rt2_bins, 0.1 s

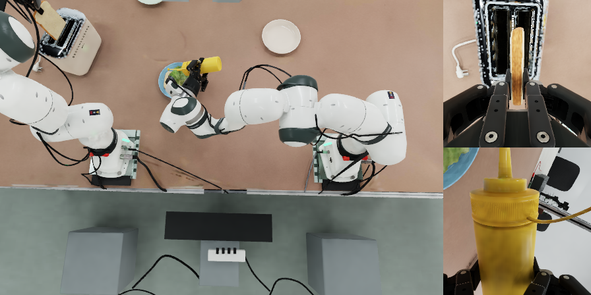R 339 105 159, 90 -37 -22, 35 32 88, 62. L 471 753 319, -2 -8 -100, -25 -96 9, 16. Camera -255 26 1172, 21 0 -98, 1 -100 0

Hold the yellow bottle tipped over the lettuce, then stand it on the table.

0 128 124 127 143 125 125 190 125 117 128 121 129 130 209
